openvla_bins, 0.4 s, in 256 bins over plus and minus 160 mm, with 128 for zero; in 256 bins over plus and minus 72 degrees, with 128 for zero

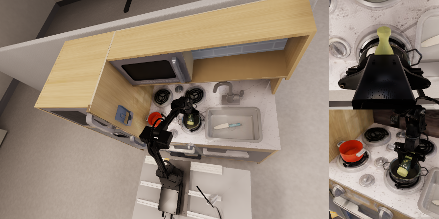R 141 34 881, 31 47 83, 92 7 -38, 31. Camera 940, -33 -39 -86

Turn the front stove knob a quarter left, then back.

129 128 129 128 129 127 198
